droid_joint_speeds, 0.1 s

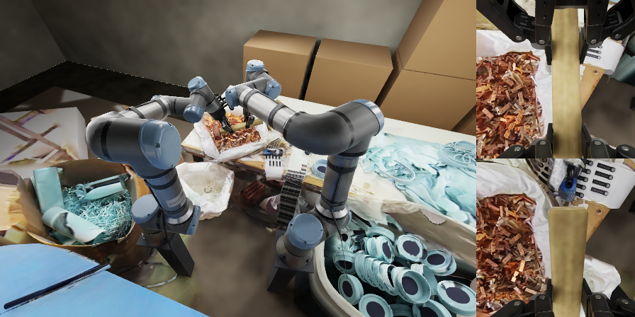R joints -52 -103 -88 -78 95 108, 529 -29 240, -3 9 -100, -94 -35 0, 32. L joints -90 -89 -113 -57 65 67, 498 54 221, 16 -43 -89, -94 -34 -1, 30. Camera -351 -112 952, 66 10 -74, 15 -99 0

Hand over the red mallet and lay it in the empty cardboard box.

[0.00, 0.00, 0.00, 0.00, 0.00, 0.00, 0.27, 0.00, 0.00, 0.00, 0.00, 0.00, 0.00, 1.00]
